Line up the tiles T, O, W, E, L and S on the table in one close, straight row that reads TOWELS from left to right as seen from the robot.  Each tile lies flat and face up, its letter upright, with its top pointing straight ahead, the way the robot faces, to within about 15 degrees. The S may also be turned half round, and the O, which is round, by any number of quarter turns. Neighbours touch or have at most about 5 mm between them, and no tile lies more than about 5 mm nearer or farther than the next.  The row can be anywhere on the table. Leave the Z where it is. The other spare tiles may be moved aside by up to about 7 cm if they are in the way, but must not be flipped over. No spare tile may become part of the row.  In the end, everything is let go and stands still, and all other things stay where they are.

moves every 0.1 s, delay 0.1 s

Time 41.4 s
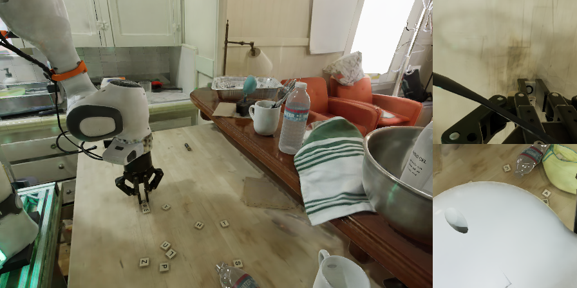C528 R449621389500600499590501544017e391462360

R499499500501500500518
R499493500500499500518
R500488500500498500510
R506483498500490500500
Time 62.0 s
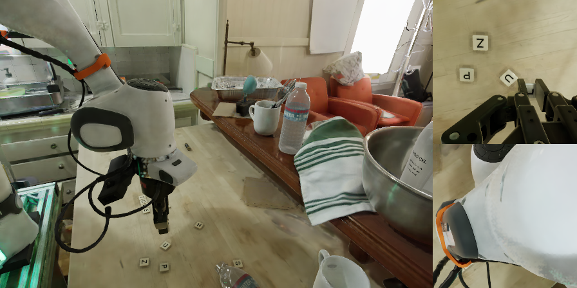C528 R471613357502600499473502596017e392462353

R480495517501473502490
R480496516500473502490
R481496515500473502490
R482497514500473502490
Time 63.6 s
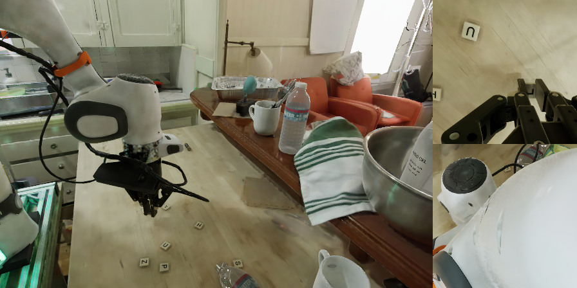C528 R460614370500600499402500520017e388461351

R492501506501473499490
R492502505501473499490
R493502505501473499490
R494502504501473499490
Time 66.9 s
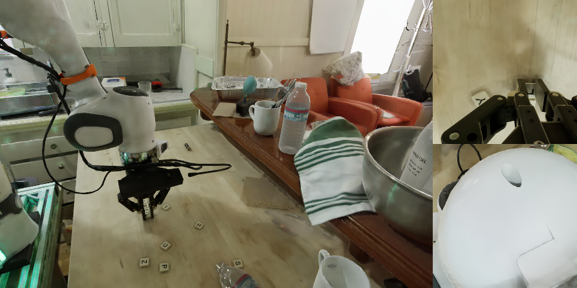C528 R456621374500600500410500456025e394462358

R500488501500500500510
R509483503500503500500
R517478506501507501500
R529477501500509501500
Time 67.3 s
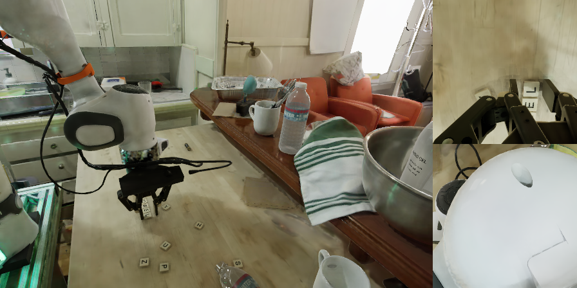C528 R458619375502600500410502457035e393462357

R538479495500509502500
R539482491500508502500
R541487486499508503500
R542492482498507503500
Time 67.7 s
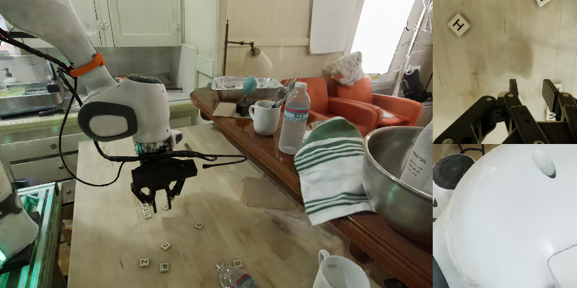C528 R470613374503600502406504465035e393462357

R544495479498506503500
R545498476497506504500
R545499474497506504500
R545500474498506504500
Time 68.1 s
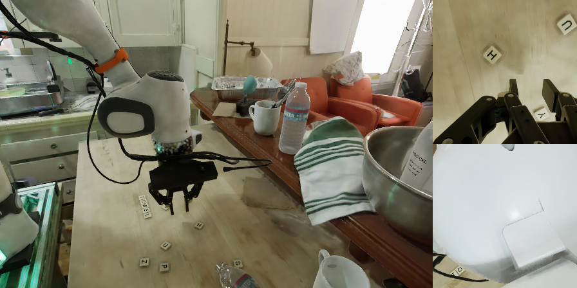C528 R483611369504600502404504472035e398464361

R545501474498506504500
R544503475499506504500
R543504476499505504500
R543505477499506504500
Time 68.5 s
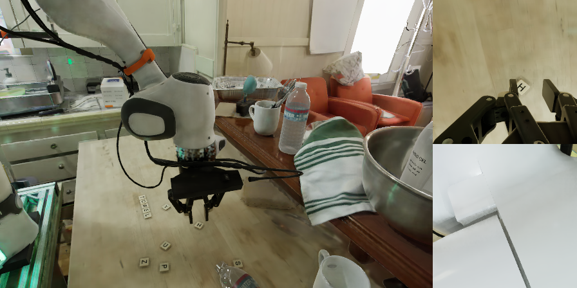C528 R496610360504600501402504478035e406468366

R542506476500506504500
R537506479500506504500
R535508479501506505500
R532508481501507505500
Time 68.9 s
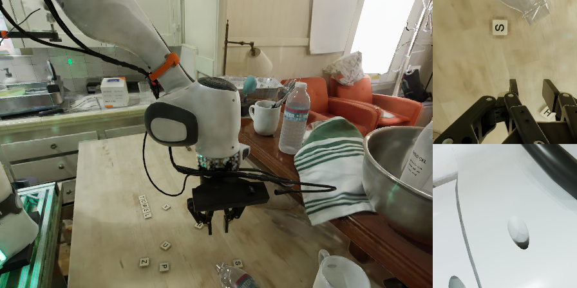C528 R507611352504600499401504485035e414473369

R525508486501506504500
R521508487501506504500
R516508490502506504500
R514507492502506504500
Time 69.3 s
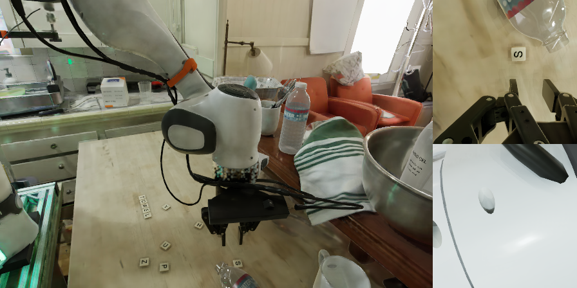C528 R514613346503600498400503491035e420477370

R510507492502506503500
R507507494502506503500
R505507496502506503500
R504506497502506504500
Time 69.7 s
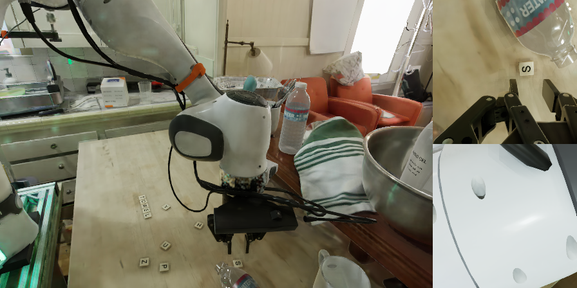C528 R516614342503600498400503495035e423479370

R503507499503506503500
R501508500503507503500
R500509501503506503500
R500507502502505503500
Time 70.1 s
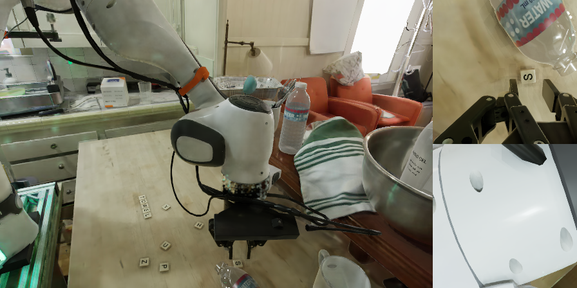C528 R517616340503600498400503499035e425480370

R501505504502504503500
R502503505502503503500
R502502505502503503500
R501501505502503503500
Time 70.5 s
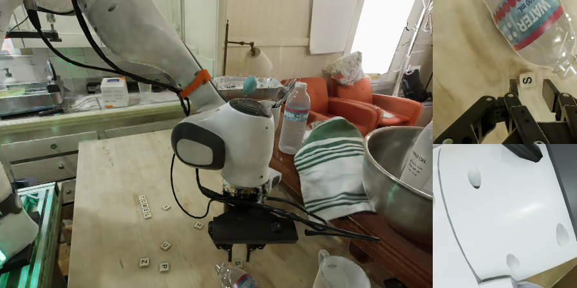C528 R517617340503600498400503499035e425481370

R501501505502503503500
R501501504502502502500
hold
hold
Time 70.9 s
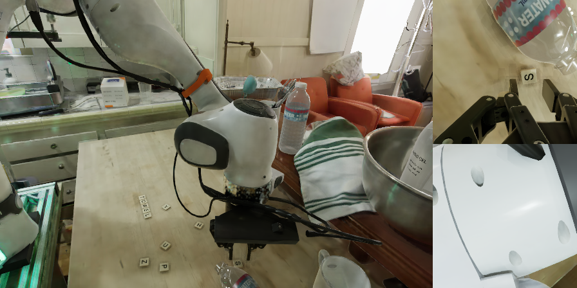C528 R517617341501600500400501502035e426481369

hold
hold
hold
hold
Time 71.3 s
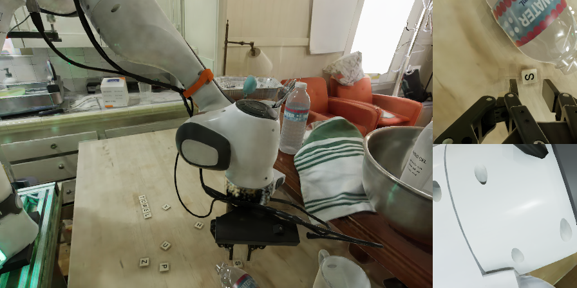C528 R517617341500600500400500502035e426482369

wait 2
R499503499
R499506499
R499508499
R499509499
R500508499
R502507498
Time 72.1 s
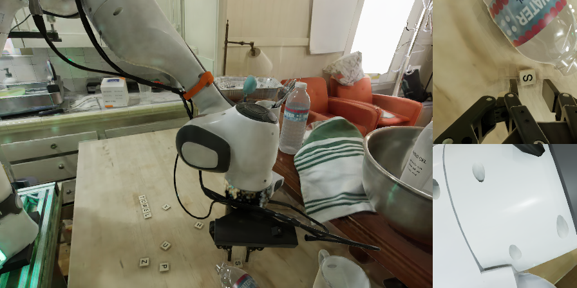C528 R516619342499600500400499502035e427482369

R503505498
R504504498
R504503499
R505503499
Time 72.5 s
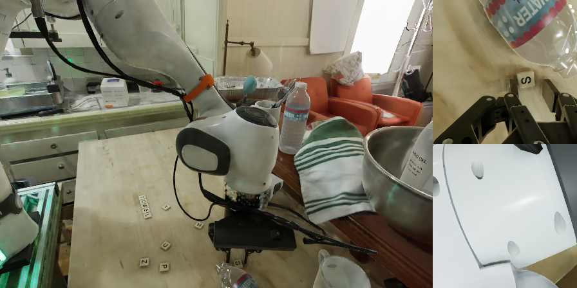C528 R516620342498600500400498502035e428483369

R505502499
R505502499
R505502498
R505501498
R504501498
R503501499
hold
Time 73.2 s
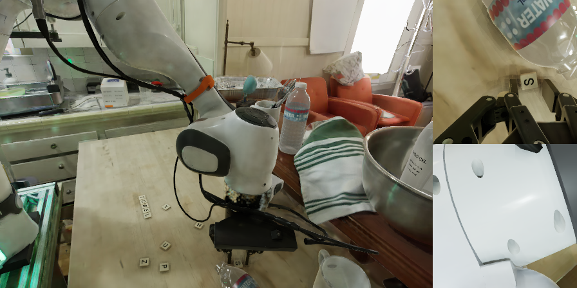C528 R517621341500600500400500502035e428483369

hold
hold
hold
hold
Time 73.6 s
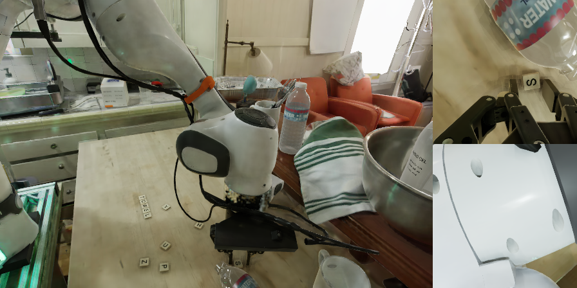C528 R517621341500600500400500502035e428483369

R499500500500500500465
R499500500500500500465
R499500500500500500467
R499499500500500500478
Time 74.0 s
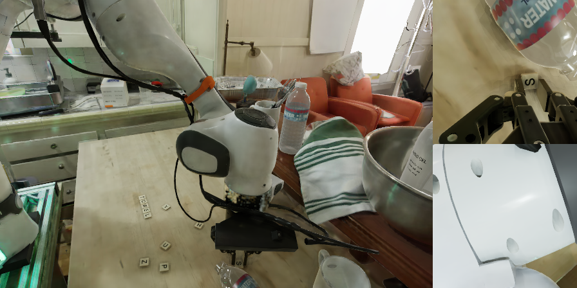C528 R517621341501600500400501502018e428483369

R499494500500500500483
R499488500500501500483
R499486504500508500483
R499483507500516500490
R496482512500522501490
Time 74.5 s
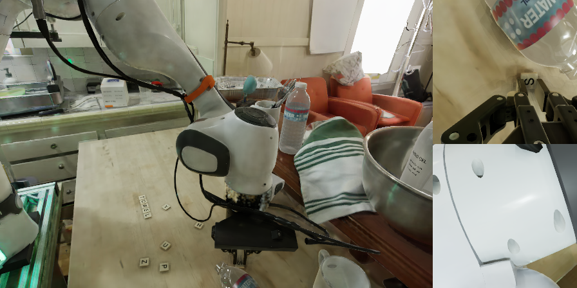C528 R518620341501600500400501507018e427483369

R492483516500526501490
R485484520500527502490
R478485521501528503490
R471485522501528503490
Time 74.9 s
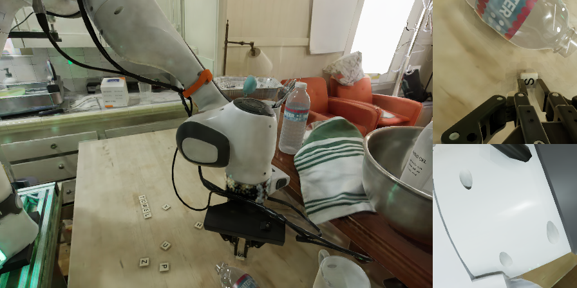C528 R518617345503600499405503532018e425481372

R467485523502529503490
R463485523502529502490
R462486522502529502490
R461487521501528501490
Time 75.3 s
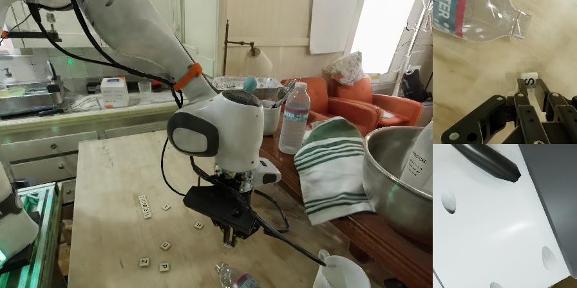C528 R510615351501600499418501557018e420478374

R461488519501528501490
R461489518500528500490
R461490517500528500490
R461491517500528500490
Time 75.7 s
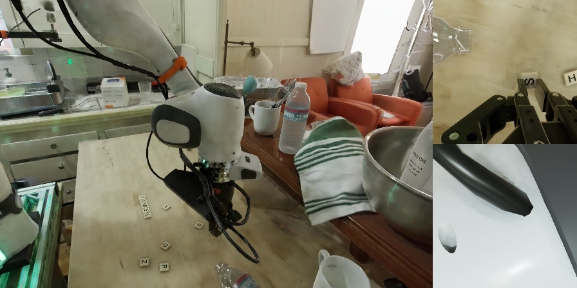C528 R501614357500600499437501578018e413473374

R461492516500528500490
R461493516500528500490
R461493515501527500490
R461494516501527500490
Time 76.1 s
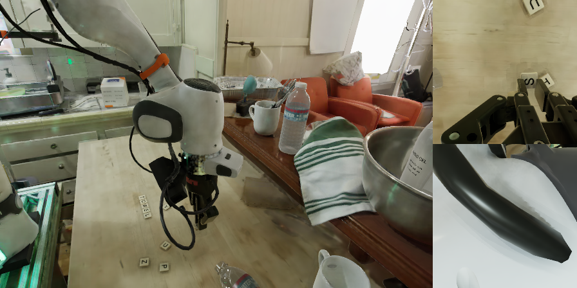C528 R492613361500600498461502592018e406469373

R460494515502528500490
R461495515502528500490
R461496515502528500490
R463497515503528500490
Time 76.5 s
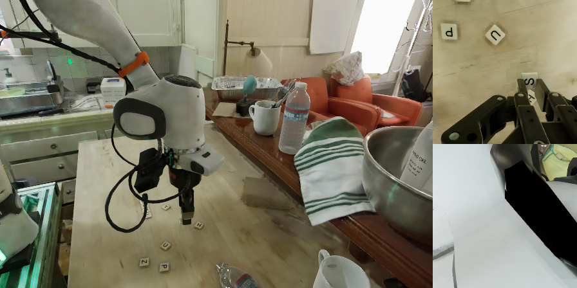C528 R483613364500600497487503599018e400466368

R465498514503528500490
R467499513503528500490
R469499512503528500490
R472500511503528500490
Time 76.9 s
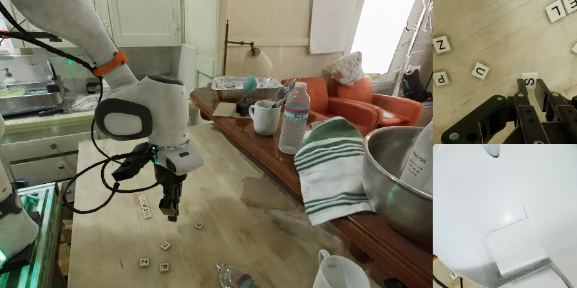C528 R474613366500600496515503599018e396463360

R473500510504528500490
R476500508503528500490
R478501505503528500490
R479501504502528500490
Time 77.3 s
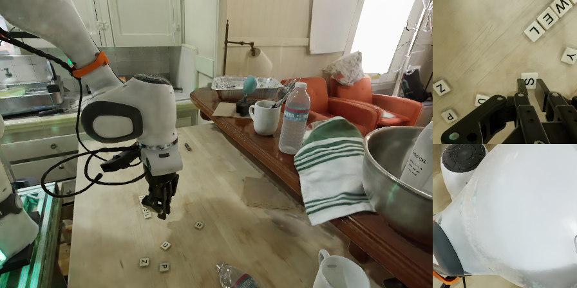C528 R468614368500600498542502591018e393462353

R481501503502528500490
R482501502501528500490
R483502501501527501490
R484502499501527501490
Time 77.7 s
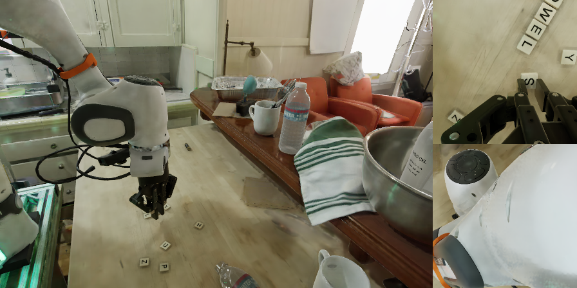C528 R464614368500600499565501576018e391462350

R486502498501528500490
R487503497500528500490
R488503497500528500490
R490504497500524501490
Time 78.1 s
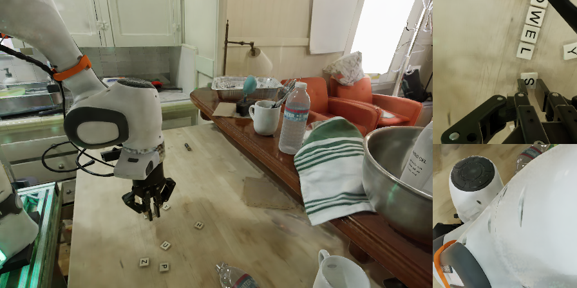C528 R462615367500600499583500555018e390462349

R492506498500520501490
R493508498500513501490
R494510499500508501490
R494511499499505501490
